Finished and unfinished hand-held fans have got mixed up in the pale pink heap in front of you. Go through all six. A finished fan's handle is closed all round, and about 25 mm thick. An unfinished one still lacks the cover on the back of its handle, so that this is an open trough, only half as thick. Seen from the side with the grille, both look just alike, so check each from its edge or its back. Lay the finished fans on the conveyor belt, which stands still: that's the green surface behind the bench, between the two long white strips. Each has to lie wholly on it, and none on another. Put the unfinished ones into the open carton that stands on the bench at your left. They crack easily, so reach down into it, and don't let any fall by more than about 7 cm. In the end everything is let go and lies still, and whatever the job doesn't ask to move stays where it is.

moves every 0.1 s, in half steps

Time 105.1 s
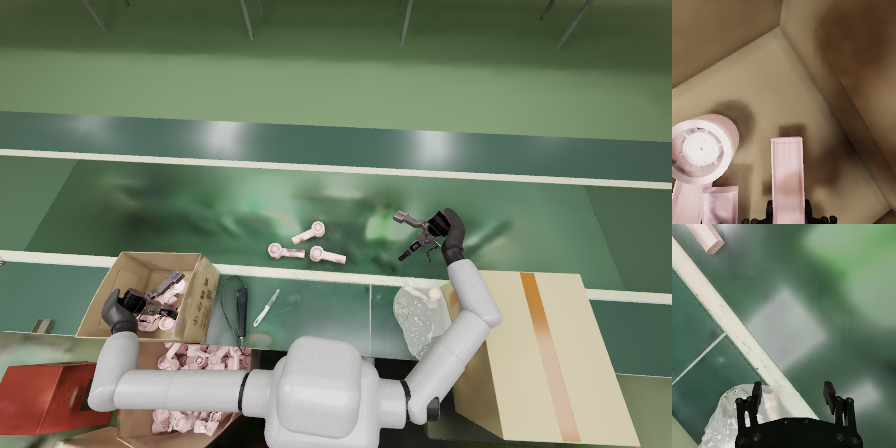C564 R579786351472596494567524571071e604705278 L341810293517598504584487447033e369704235

hold
hold
hold
hold
L501502499499500499520
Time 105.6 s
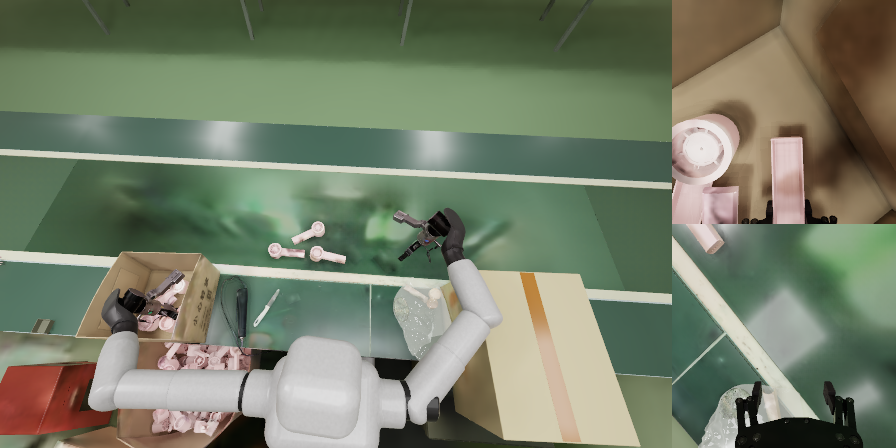C564 R579786351472596494567524571071e604705278 L341810293517598503584487447034e369704235

L501500499499500499520
L500500500499500499518
L499500499500500500505
hold
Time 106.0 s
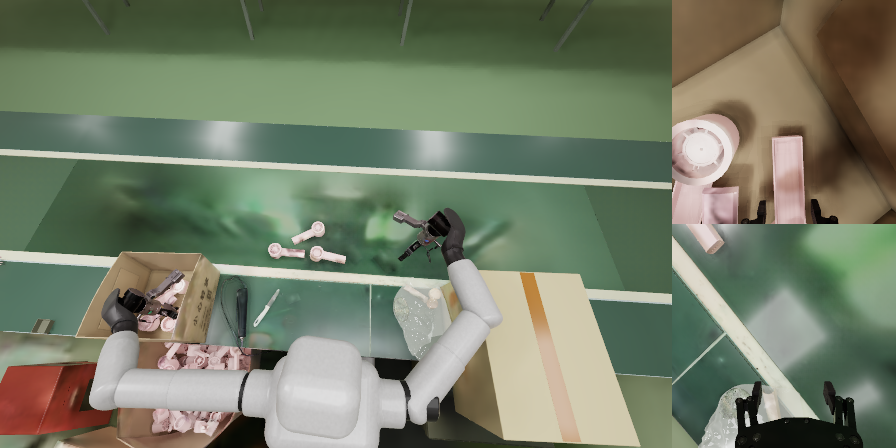C564 R579786351472596494567524571071e604705278 L341810293518598503584487447052e369705235

hold
hold
L497460500
L494418500501500501500
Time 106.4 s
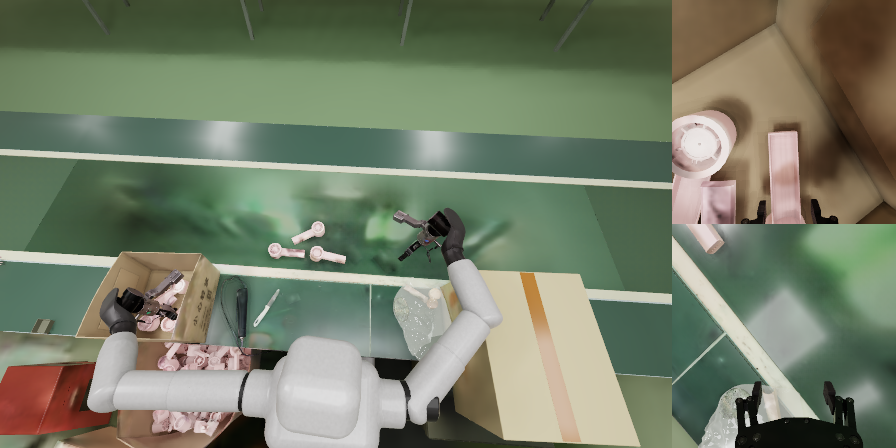C564 R579786351472596494567524571071e604705278 L341805292518598501584486447052e369703233

L494388516510498509500
L498382523515498516500
L502378524516500521500
L504376522518500522500
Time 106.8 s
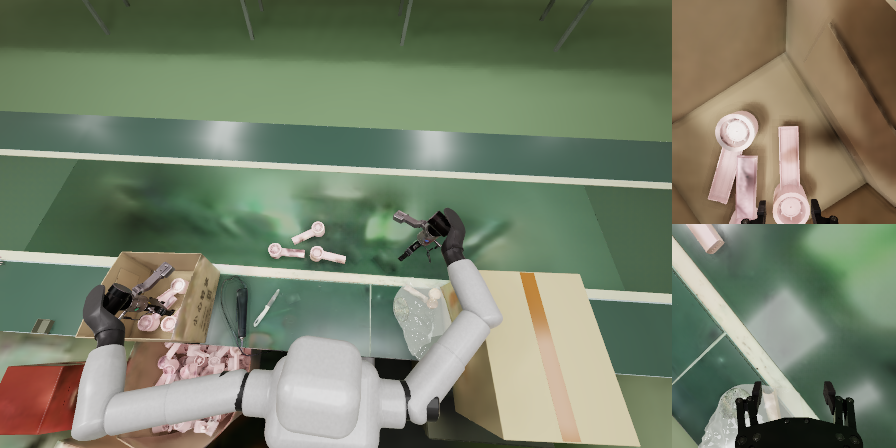C564 R579786351472596494567524571071e604705278 L340783295506599510585500447052e371697220

L505376524518500522500e518452448
L504376522516500521500e519450458
L501380517514500523500
L501380517515498522500
